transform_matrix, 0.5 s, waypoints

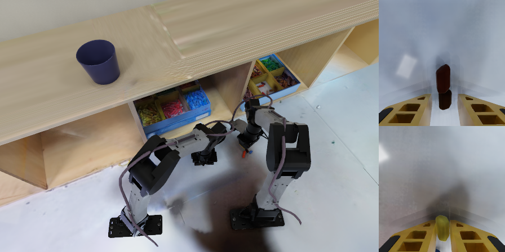R 313 -250 13, -2 0 -100, 61 -79 -1, 11. L 235 -47 16, -2 -3 -100, -2 -100 3, 22. Camera -99 31 913, 50 -3 -86, -6 -100 0
right matrix: 0.793 0.609 -0.022 0.313 0.609 -0.793 0.002 -0.250 -0.016 -0.015 -1.000 0.013; gripper: 0.011
left matrix: 1.000 -0.017 -0.016 0.235 -0.018 -0.999 -0.028 -0.047 -0.015 0.028 -0.999 0.016; gripper: 0.022

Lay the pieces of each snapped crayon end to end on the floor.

right matrix: 0.776 0.626 0.077 0.320 0.627 -0.779 0.018 -0.239 0.071 0.034 -0.997 0.060; gripper: 0.000
left matrix: 0.999 -0.016 0.034 0.235 -0.013 -0.996 -0.088 -0.048 0.035 0.087 -0.996 0.060; gripper: 0.023
